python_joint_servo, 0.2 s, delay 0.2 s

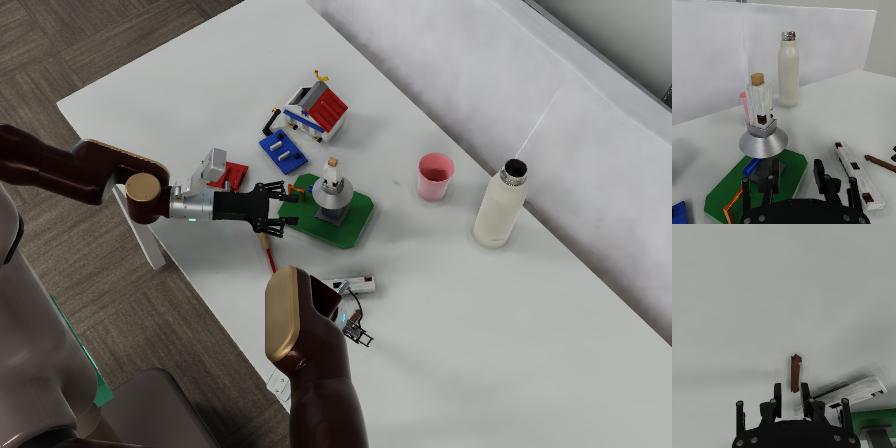R joints 95 44 -119 -102 -47 -28 43, 446 -164 40, 32 8 -94, -28 96 -1, 22. L joints -27 48 62 -104 -47 -5 15, 484 52 106, 80 -58 -17, -59 -81 0, 39. Camera 154 -519 1218, 30 39 -87, 80 -60 0
right.servo_j([1.663, 0.764, -2.069, -1.778, -0.829, -0.494, 0.752])
right.gripper.move(0.022)
left.servo_j([-0.463, 0.839, 1.086, -1.814, -0.822, -0.087, 0.259])
left.gripper.move(0.039)

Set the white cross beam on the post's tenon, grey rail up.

right.servo_j([1.697, 0.877, -2.087, -1.802, -0.898, -0.560, 0.681])
right.gripper.move(0.023)
left.servo_j([-0.512, 0.694, 1.121, -1.870, -0.856, 0.192, 0.441])
left.gripper.move(0.040)
